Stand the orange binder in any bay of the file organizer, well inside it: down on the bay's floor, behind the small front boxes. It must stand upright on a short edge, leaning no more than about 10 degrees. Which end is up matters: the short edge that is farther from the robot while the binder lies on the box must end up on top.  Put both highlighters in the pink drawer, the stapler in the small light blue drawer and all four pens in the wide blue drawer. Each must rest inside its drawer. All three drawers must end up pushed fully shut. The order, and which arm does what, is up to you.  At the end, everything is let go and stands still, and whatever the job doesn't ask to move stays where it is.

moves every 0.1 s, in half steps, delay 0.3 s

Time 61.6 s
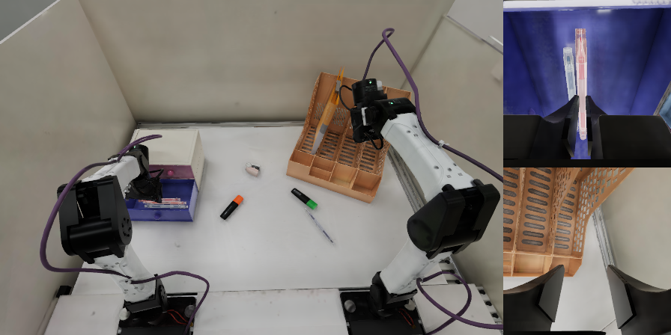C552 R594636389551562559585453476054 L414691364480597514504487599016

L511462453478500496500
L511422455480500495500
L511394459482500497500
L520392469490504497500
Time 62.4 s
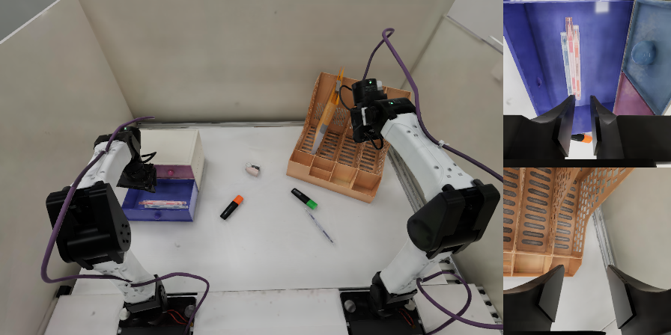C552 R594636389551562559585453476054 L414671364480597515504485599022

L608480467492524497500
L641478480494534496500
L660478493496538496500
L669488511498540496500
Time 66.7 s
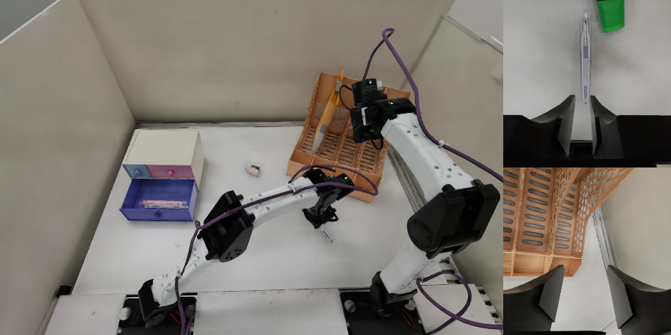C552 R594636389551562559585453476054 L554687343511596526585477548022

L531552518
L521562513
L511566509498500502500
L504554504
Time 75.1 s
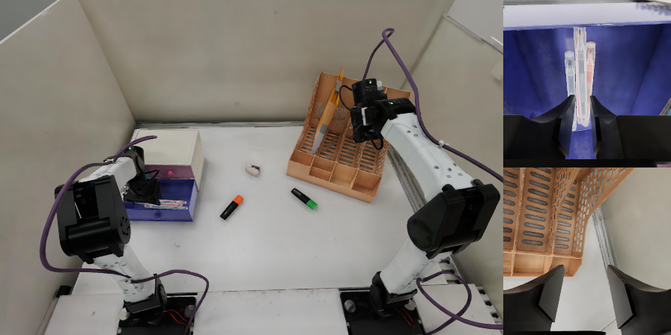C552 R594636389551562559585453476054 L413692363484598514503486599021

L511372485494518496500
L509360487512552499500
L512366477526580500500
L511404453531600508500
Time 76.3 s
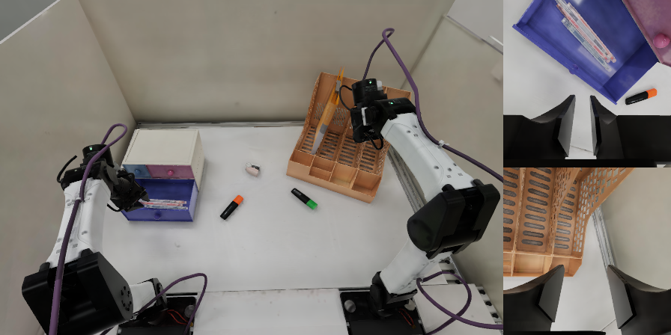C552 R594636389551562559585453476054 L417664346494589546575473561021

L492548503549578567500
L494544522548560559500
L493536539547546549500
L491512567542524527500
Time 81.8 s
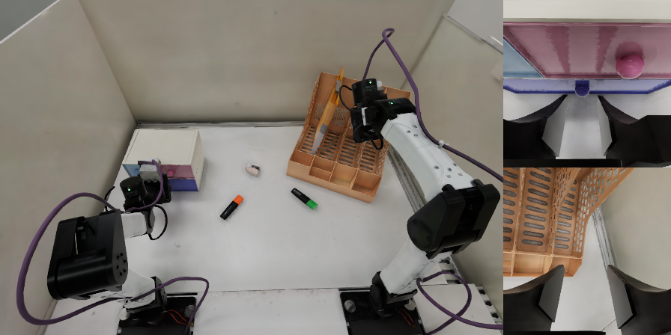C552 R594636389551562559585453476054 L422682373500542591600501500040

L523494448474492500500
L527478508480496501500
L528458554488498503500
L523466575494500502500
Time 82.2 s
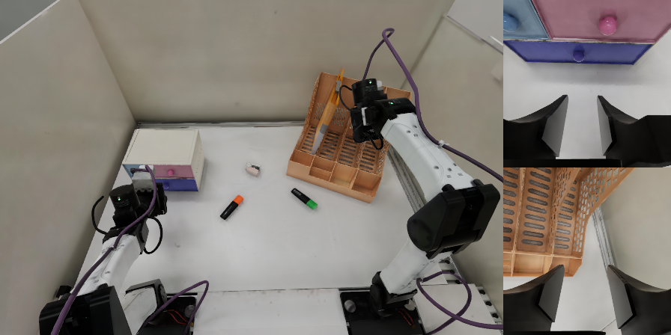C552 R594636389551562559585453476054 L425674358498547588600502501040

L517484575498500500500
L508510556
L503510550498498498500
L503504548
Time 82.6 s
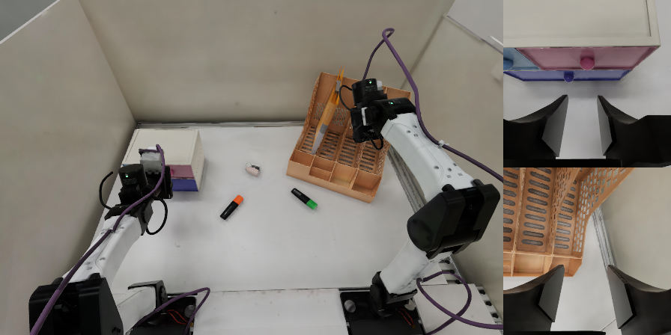C552 R594636389551562559585453476054 L430665368500549587600504498040

L503500546500500498500
L504502528
L505506512
L504506498
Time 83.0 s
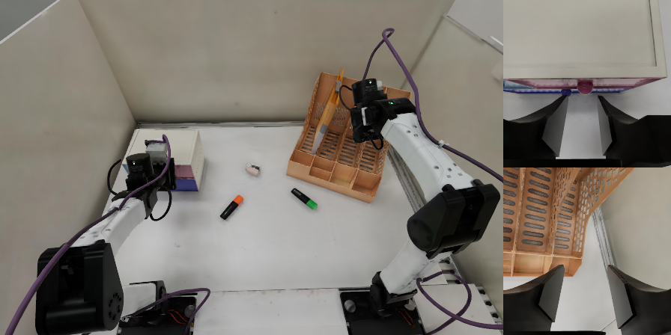C552 R594636389551562559585453476054 L430667376500552586600504498040

L504506496
L504508496
L504508496
L504508496
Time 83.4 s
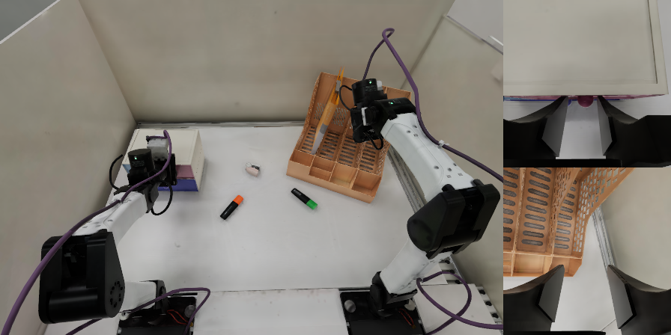C552 R594636389551562559585453476054 L430666379500551586600504498040

L504508496
L504508496
L502508496
L502508494
L500508494
L500508494
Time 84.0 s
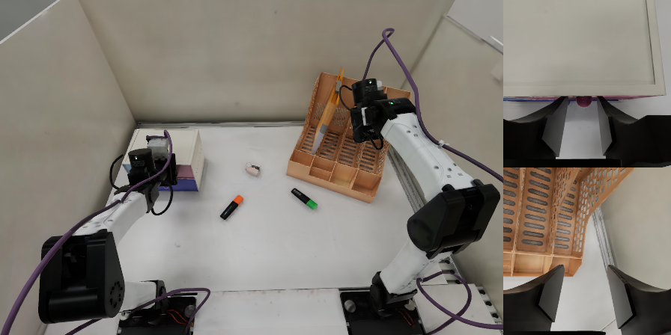C552 R594636389551562559585453476054 L431666380500551586600503498040

L500506496
L500504496
hold
hold
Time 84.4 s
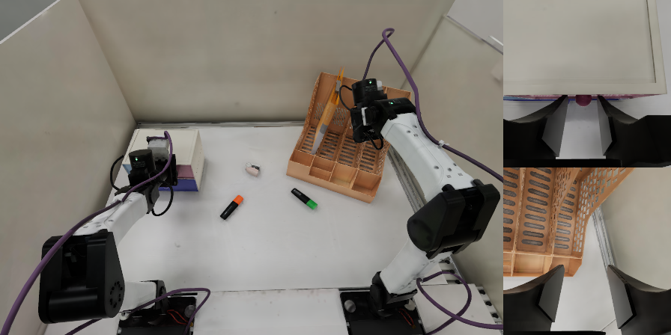C552 R594636389551562559585453476054 L431667379500551586600503498040

hold
hold
hold
L500498500498500500460
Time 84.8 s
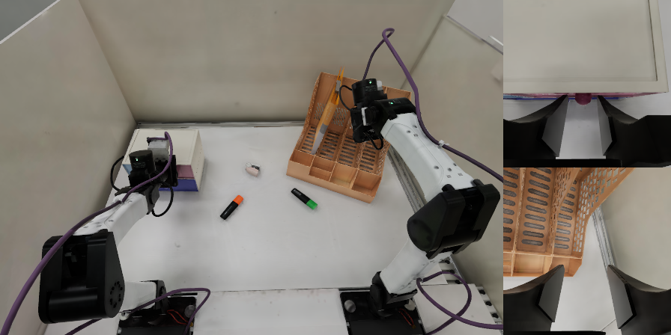C552 R594636389551562559585453476054 L431668379500552586600503498040

L500498500498500500460
L500498498498500500474
L498498498498500502481
L498498498498500502481
L498498498498500502481
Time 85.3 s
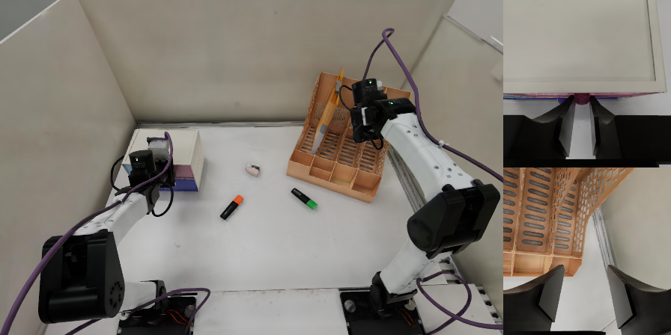C552 R594636389551562559585453476054 L431668379500552586600502498020

L497502486
L498504474
L497504462
L499504454
L499504452
L501504452
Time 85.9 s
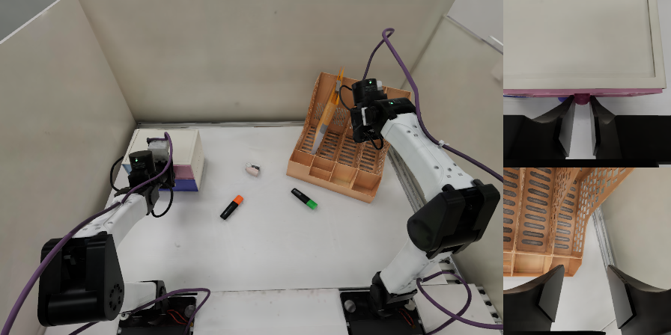C552 R594636389551562559585453476054 L431668377500552585600502498020

L499504454
L497504456
L497504456
L497504456
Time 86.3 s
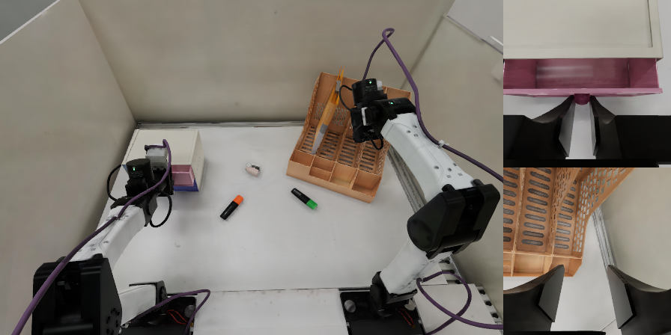C552 R594636389551562559585453476054 L432668370500553585600503499020

L497504456
L495504456
L495504458
L495504458
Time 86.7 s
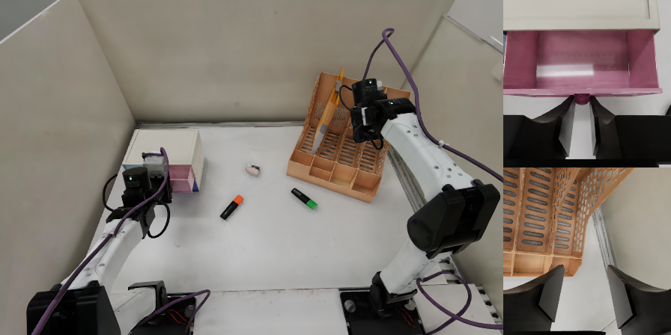C552 R594636389551562559585453476054 L432668363499553585600503499020

L497502458
L497502458
L497502458
L495500460
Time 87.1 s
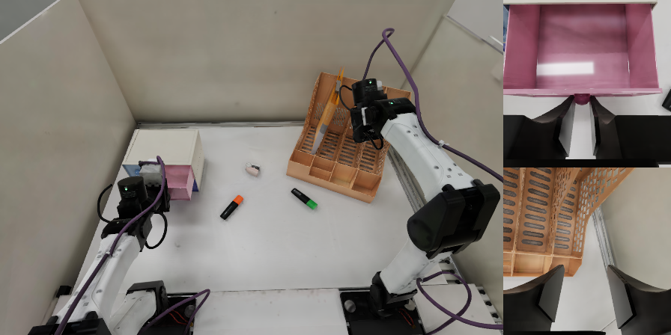C552 R594636389551562559585453476054 L432668356500553585600503499020

L496500474
L497500490
hold
L496502506
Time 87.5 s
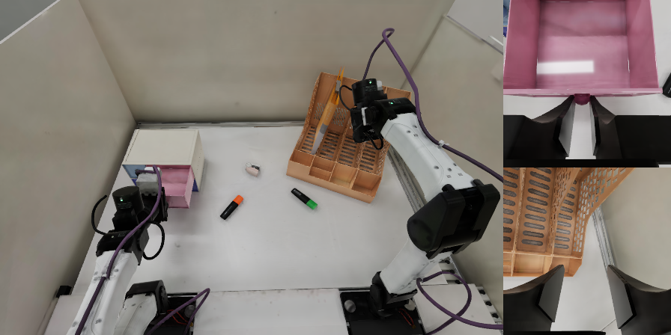C552 R594636389551562559585453476054 L432668348500553585600503499020

L496500506
L496500506
L496500506
L498500506
L499496508
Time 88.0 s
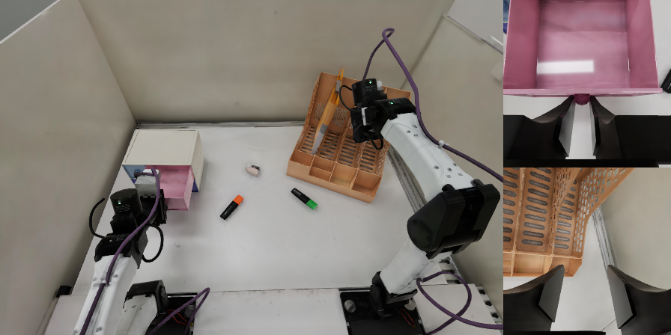C552 R594636389551562559585453476054 L431668347500553585600503499020

L500496506
L500496506
L500494506
L500494504
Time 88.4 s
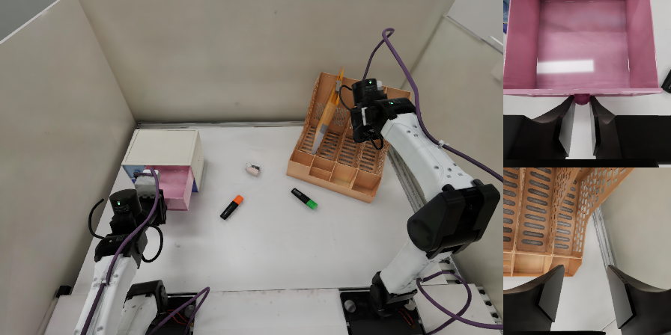C552 R594636389551562559585453476054 L431668347500553585600503498020

L500494504
L500494502
L500496502
L500496502
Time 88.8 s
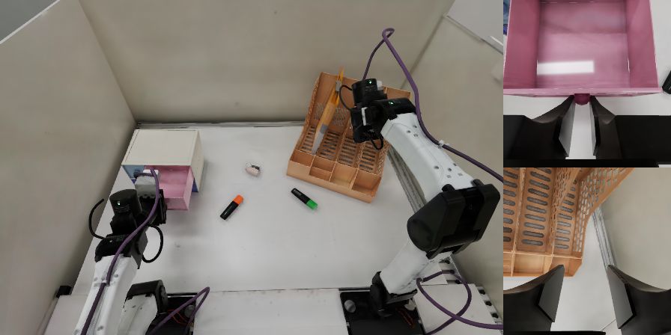C552 R594636389551562559585453476054 L431668347500552585600503498020

hold
hold
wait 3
L503508492496500498521
L505518484490502497521
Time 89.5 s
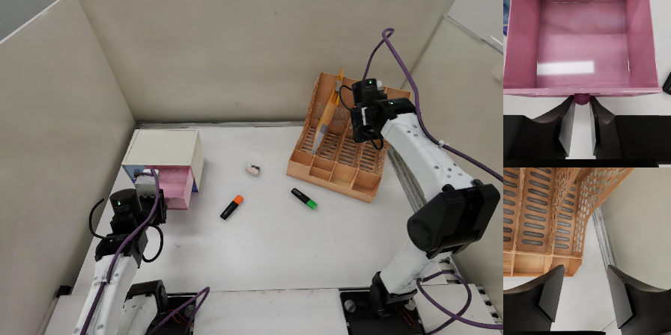C552 R594636389551562559585453476054 L431668348500552585600503498020

L502534446480492493519
L499554404469482486500
L521564370452468475500
L542582351434456466500
L583586362419460463500
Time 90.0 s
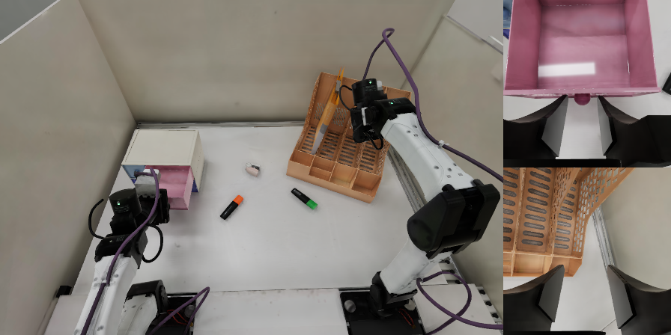C552 R594636389551562559585453476054 L431667347500551586600504497040

L608574372414466468500
L603536389425480495500
L587514398437492518500
L563500420456504531500
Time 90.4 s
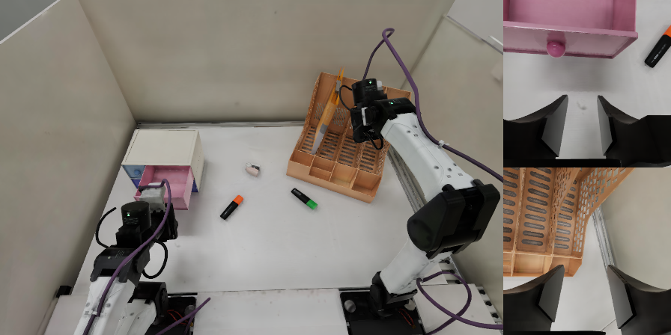C552 R594636389551562559585453476054 L442672333504566575600492502040

L544490441470512534500
L544486465476528538500
L557484480477544542500
L584492528475566538500
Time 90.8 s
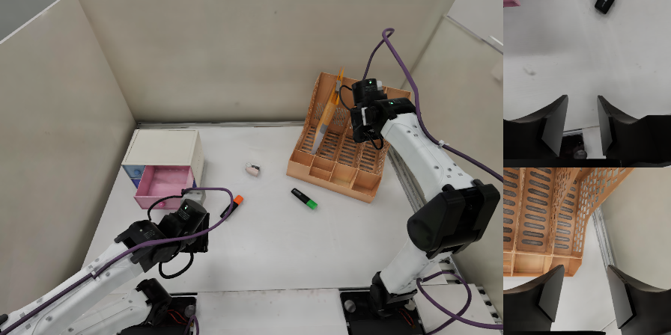C552 R594636389551562559585453476054 L465673322511584554599494488040

L601506569472582534500
L574524615477578522500
L548532645484568507500
L504532646488550497500
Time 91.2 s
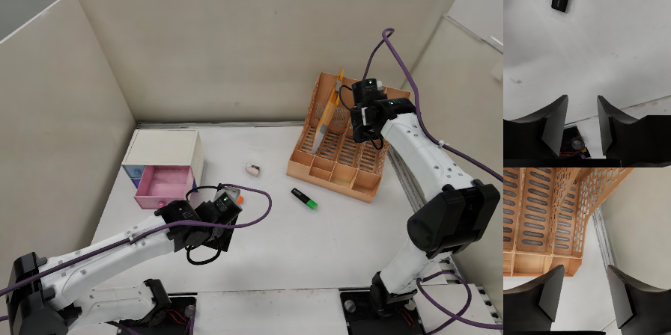C552 R594636389551562559585453476054 L481671324511590543593506464040

L483534637490538495500
L477532602486524499500
L475528570484514501500
L484514525484504503500
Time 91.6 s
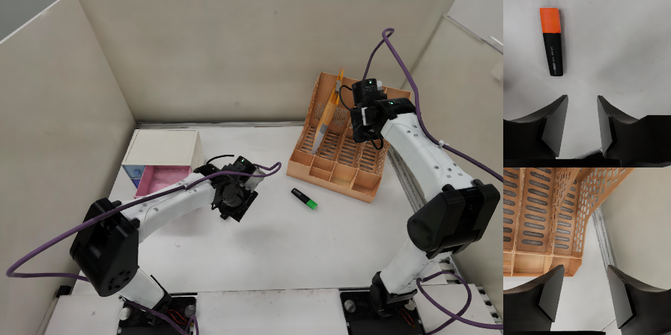C552 R594636389551562559585453476054 L488678348517593532580506440040

L486506495486496503500
L486500477486494505500
L488500473486494505500
L488500473486494505500
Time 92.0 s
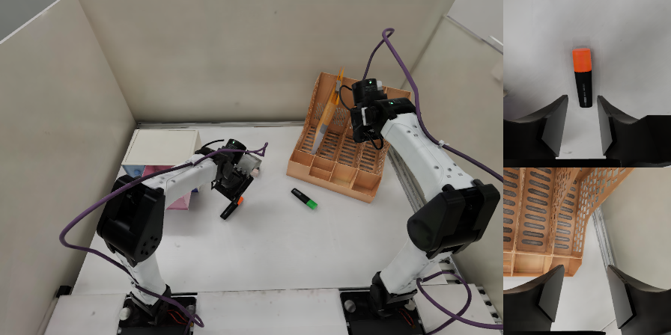C552 R594636389551562559585453476054 L486683363520593530576504435040

L488500473486494505500
L488500473486494505500
L488500473486494505500
L488500473486494505500
L488500475486494505500
L490502477488496505500
L493504480490498503500
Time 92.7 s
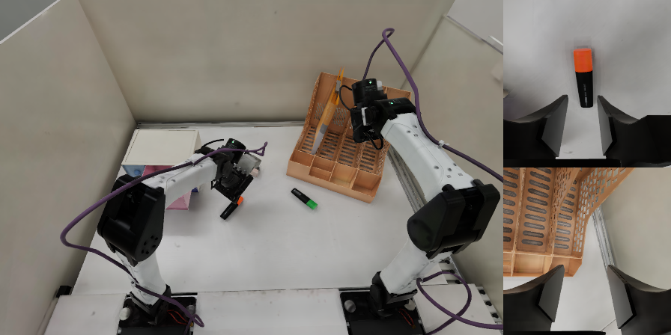C552 R594636389551562559585453476054 L485682363520594529576504435040

L495506486494498502500
L497504492
hold
hold
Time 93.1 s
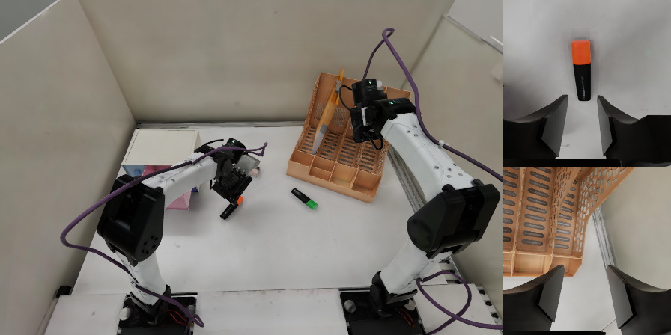C552 R594636389551562559585453476054 L484682361518595526577503437040

hold
hold
L507520516506496498514
L512536531514490493514
L510558527512490493511
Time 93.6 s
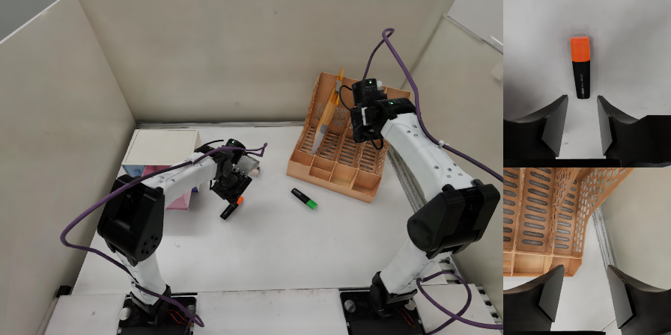C552 R594636389551562559585453476054 L484682360517595525578502437040

L503578520506492498500
L499570512502494502500
L497558508500496502500
L494540504500498502500
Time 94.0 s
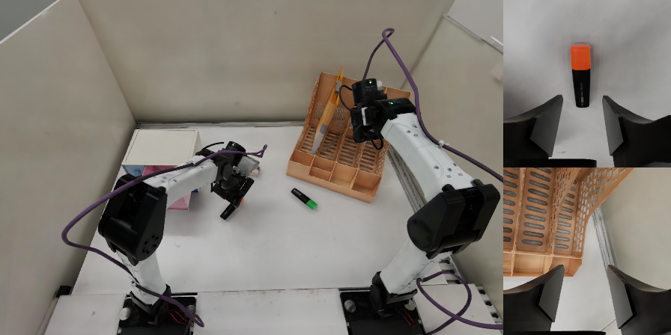C552 R594636389551562559585453476054 L485685362519594527579502439053

L492532501500498504500
L492524501
L492520501
L492516503
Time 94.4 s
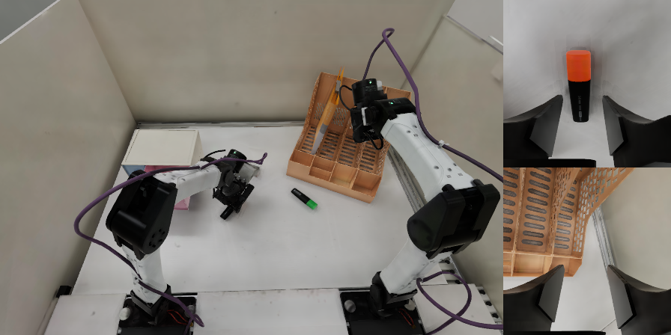C552 R594636389551562559585453476054 L485694361518595525580501440054

L492514503
L492514503
L492512503
L494508502
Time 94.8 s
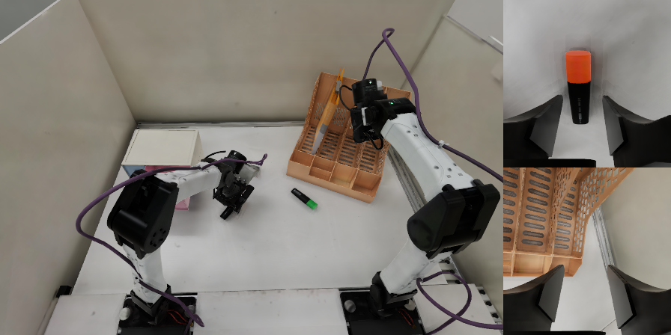C552 R594636389551562559585453476054 L485695361518595525580501440054

L496502504
hold
hold
hold
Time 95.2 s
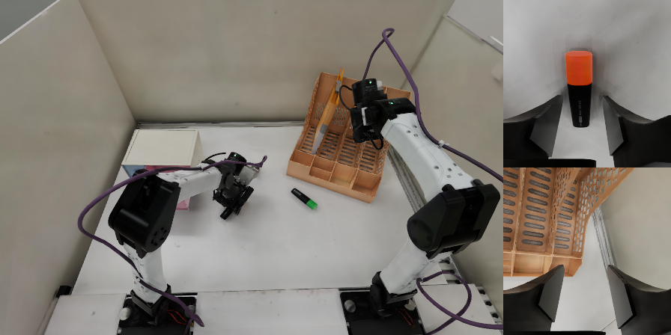C552 R594636389551562559585453476054 L484697361517595525580502440054

hold
L500500500500500500460
L500500500500500500460
L500500500500500500460
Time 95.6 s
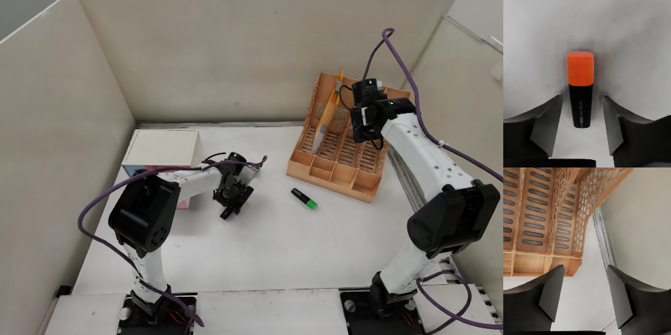C552 R594636389551562559585453476054 L484697361516595526580502441054

L500500498500500500475
L495500492496500500475
L491502485492500503475
L486480473488498505490
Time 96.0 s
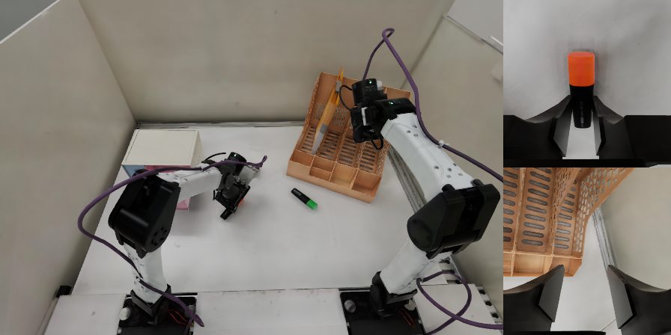C552 R594636389551562559585453476054 L484697361516595526580502441027

L479456461483494509490
L479414463485476509490
L482376471488458507490
L494344498502428498490
L499328514514406493490
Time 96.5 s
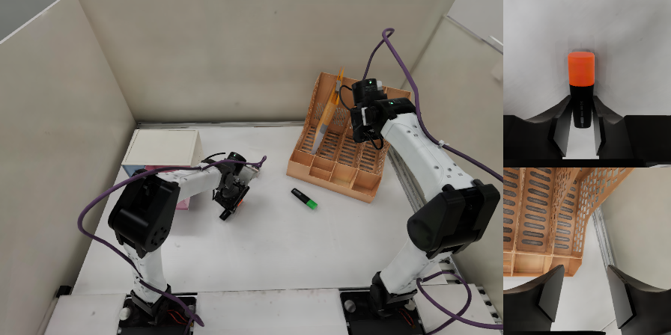C552 R594636389551562559585453476054 L483696360514597522581502442027

L493338517517396489490
L485354511515394489490
L472372506515396487490
L460380507515398485490
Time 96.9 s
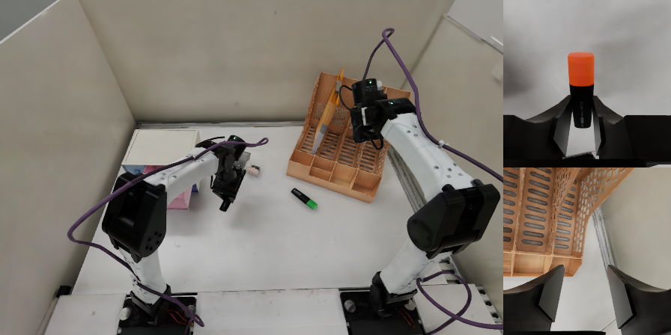C552 R594636389551562559585453476054 L482678363507596527595501470027

L444388508517400483490
L431390511519402483490
L427404511517416485490
L430416509517428487490
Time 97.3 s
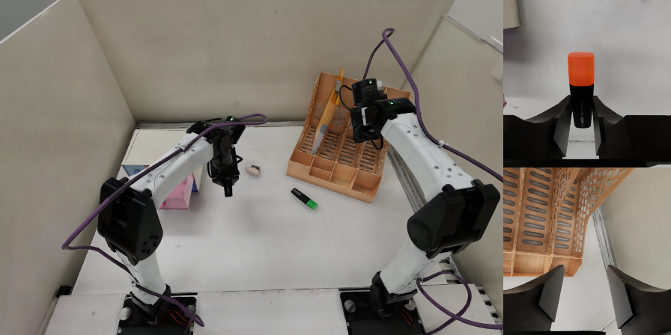C552 R594636389551562559585453476054 L480662367499594535598495517027

L438432504513442491490
L446444498511450491490
L434444496511440491490
L420444497513430489490
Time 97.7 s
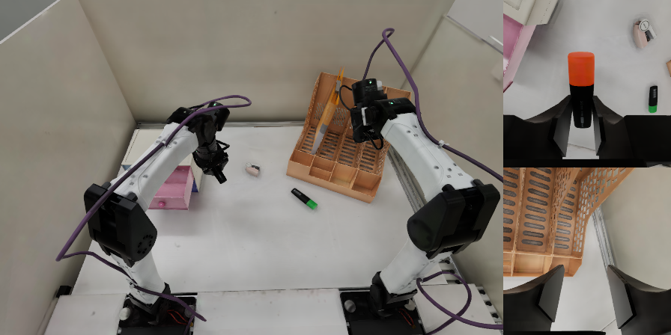C552 R594636389551562559585453476054 L470652370490592539583486554026

L390442497515414487490
L371444497515406487490
L363452493515408489490
L367458491515414491490
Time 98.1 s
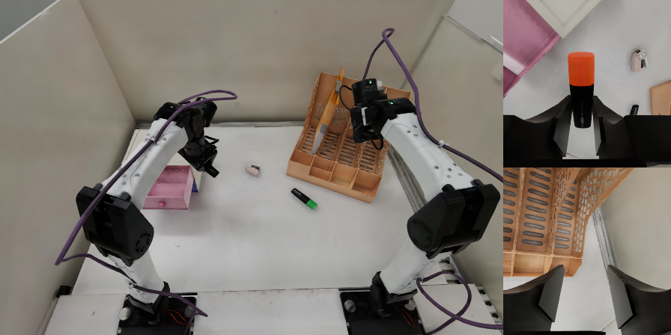C552 R594636389551562559585453476054 L460649372483592536563481576026

L383474496518430493490
L396486499520440497490
L430518503518464501490
L461542513518484503490
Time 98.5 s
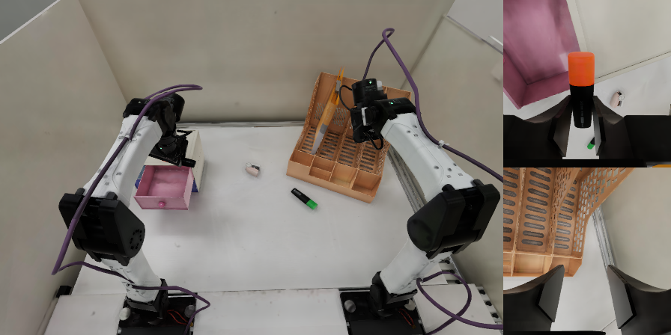C552 R594636389551562559585453476054 L439646373474591531522474594026

L487560513514496503490
L495562514514500503490
L495556510514500503490
L494552506512500503490
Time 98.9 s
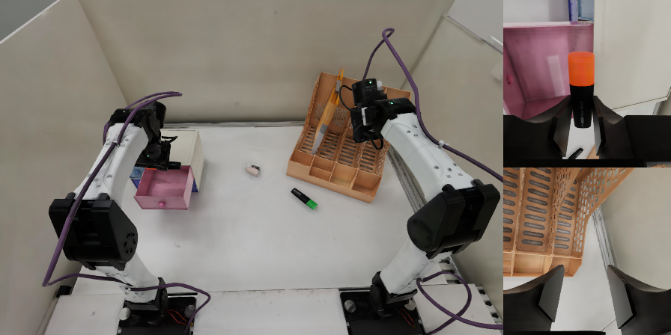C552 R594636389551562559585453476054 L428653371469591527503472596026

L494542500510500503490
L494536496506500504490
L493516492504500504490
L495498490502500504490
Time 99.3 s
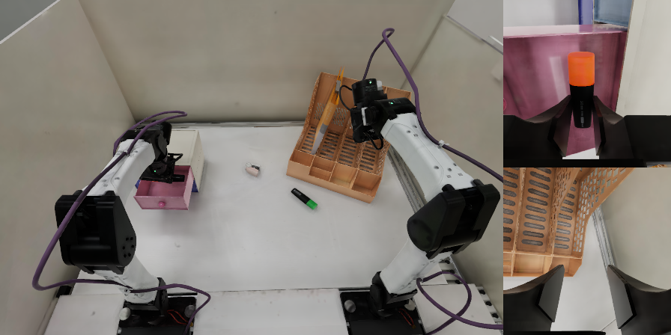C552 R594636389551562559585453476054 L428668370469591526503473596026

L494484494
L494482494
L494482494
L494482494
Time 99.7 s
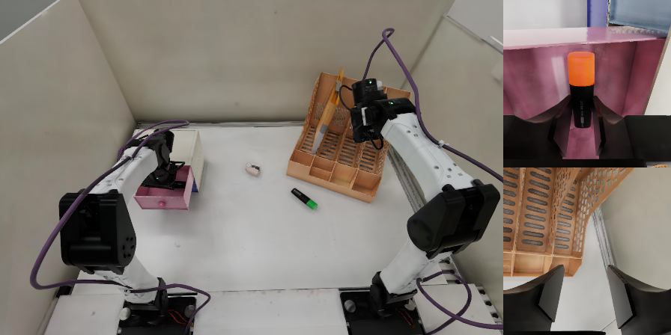C552 R594636389551562559585453476054 L428674369469592525503475597026

L494482494
L494482494
L494484494
L496490494
L496498494
L498504494
L500504496
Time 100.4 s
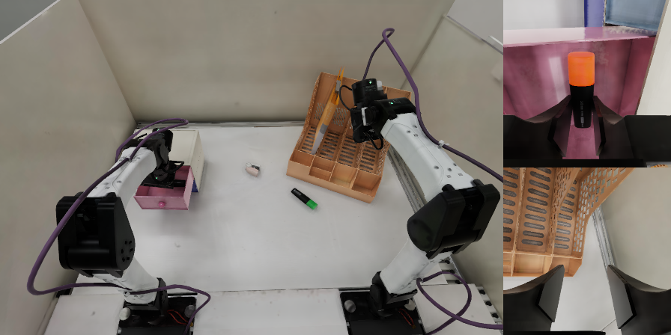C552 R594636389551562559585453476054 L428672369469591527503472596026

L500504496
L500502498
L502502498
hold
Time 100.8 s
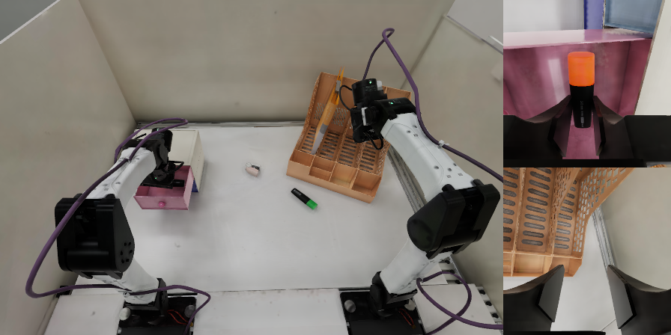C552 R594636389551562559585453476054 L428671368468591528503472596026

hold
hold
hold
hold
hold
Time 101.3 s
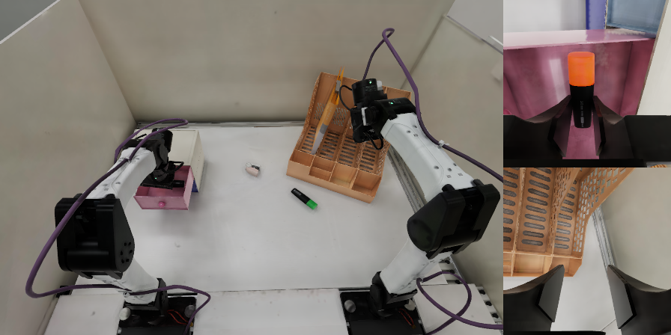C552 R594636389551562559585453476054 L428671368468591527503473596026

L500500502500502500514
L500500502500502500512
L502502494496500500511
L501504486492500501500
L500482470486500499500
L501460460480500499500
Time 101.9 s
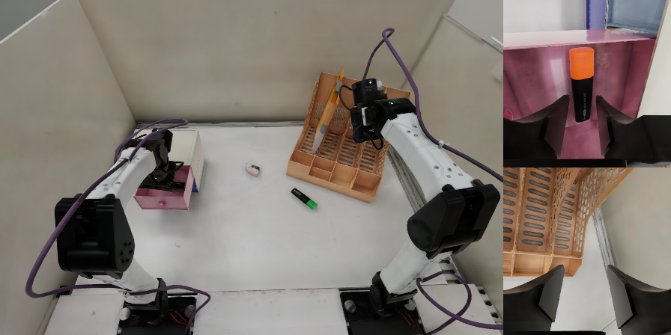C552 R594636389551562559585453476054 L428672368468591527504473596038

L504412470484508499500
L509378481488516499500
L537384508492550499500
L564406526492582499500
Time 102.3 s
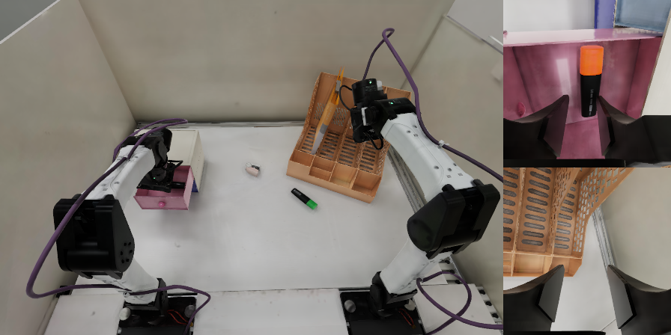C552 R594636389551562559585453476054 L427668365468592522504478597038

L590450530488604501500
L606474533488616503500
L612488528490618505500
L610488527494618506500
